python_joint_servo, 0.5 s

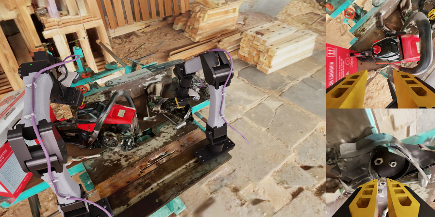R joints -7 102 65 -50 -8 98, 320 -324 52, 7 14 -99, -97 25 -3, 12. L joints -13 86 99 -75 15 25, 319 193 295, 38 -35 -86, -67 -75 1, 47. Camera -432 224 837, 65 -38 -66, -51 -86 0
right.servo_j([-0.121, 1.782, 1.135, -0.874, -0.142, 1.710])
right.gripper.move(0.012)
left.servo_j([-0.228, 1.505, 1.721, -1.305, 0.255, 0.434])
left.gripper.move(0.047)

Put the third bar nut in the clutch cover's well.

right.servo_j([-0.111, 1.770, 1.052, -0.788, -0.095, 1.721])
right.gripper.move(0.000)
left.gripper.move(0.046)
